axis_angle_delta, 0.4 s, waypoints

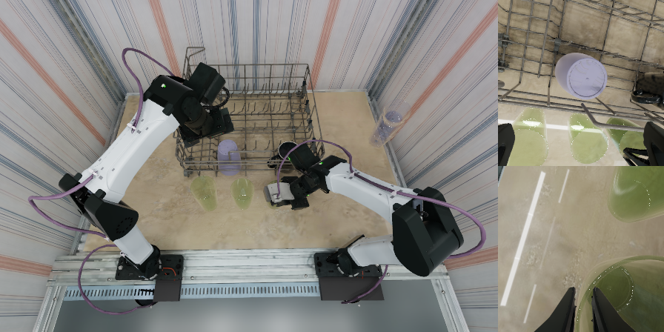R 182 -101 82, -7 51 -86, 96 26 7, 13. L 317 97 276, 35 -14 -93, 22 -95 22, 90. Camera -112 -5 845, 49 0 -87, -1 -100 -1

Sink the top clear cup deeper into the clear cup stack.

right position: 0.0 -0.1 0.0; rotation: -0.99 -0.12 0.00 0.5; gripper: 3.1
left position: 0.0 0.0 0.0; rotation: -0.58 -0.78 0.22 0.1; gripper: 9.1
